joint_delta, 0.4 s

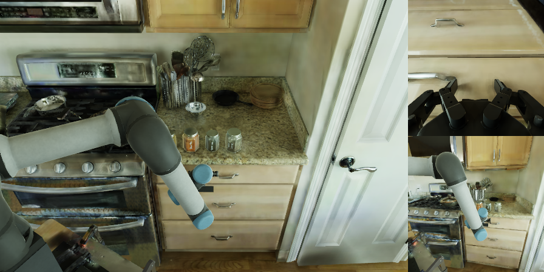R joints -210 2 69 -187 -52 129, 775 -117 -94, 61 36 -71, -51 86 0, 75. Camera -99 -640 917, 68 40 -61, 51 -86 0

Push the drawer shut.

R493493517495503492499
